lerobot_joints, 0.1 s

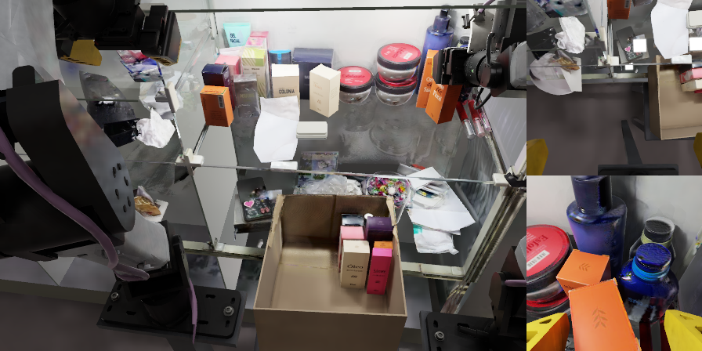R joints -2 100 52 22 -8 -4, 488 -219 132, 89 12 -43, 14 -99 0, 61. L joints 22 64 90 -90 9 18, 197 278 305, 47 1 -88, 2 -100 0, 94. Camera -243 5 552, 68 18 -71, 16 -98 -8
{"right_j1.pos": -1.6, "right_j2.pos": 100.1, "right_j3.pos": 51.7, "right_j4.pos": 22.4, "right_j5.pos": -8.5, "right_j6.pos": -4.1, "right_grip.pos": 65, "left_j1.pos": 21.7, "left_j2.pos": 63.6, "left_j3.pos": 89.8, "left_j4.pos": -89.8, "left_j5.pos": 9.4, "left_j6.pos": 18.3, "left_grip.pos": 100}

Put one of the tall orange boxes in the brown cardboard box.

{"right_j1.pos": -1.1, "right_j2.pos": 100.5, "right_j3.pos": 51.8, "right_j4.pos": 20.7, "right_j5.pos": -8.4, "right_j6.pos": -4.4, "right_grip.pos": 65, "left_j1.pos": 21.7, "left_j2.pos": 63.6, "left_j3.pos": 89.8, "left_j4.pos": -89.8, "left_j5.pos": 9.4, "left_j6.pos": 18.3, "left_grip.pos": 100}
